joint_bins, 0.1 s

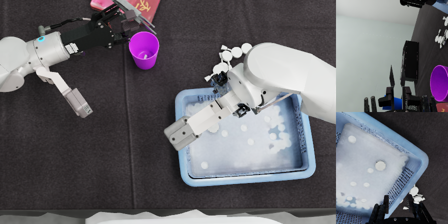R joints 83 48 -99 -119 -9 36 69, 353 -119 100, 16 4 -99, 79 59 15, 34. L joints -54 43 90 -66 37 -39 43, 494 65 150, 36 -93 7, -12 -12 -99, 26. Camera 132 8 846, 25 -2 -97, 0 -100 2

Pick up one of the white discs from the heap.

136 121 121 141 136 121 125 117 128 128 128 128 128 128 128 88
